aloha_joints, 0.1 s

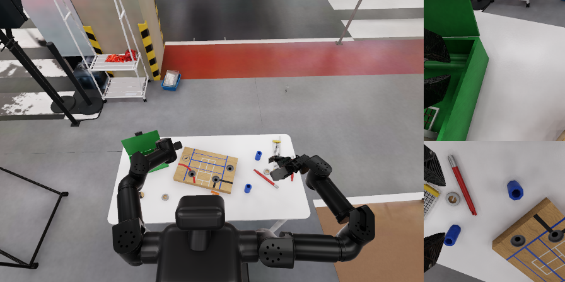R joints -121 -94 126 -111 5 -13 55, 430 -385 206, 34 25 -91, 79 45 42, 69. L joints -84 19 -116 -55 47 60 -11, 631 321 33, 38 38 -84, -78 -36 -52, 20. Camera -108 -42 1327, 55 -1 -84, -2 -100 -1
[-1.466, 0.340, -2.028, -0.959, 0.816, 1.050, -0.197, 0.21, -2.107, -1.634, 2.205, -1.931, 0.081, -0.233, 0.958, 0.73]

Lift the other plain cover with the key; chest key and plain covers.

[-1.465, 0.338, -2.027, -0.957, 0.817, 1.050, -0.198, 0.21, -2.107, -1.634, 2.205, -1.931, 0.081, -0.233, 0.958, 0.74]
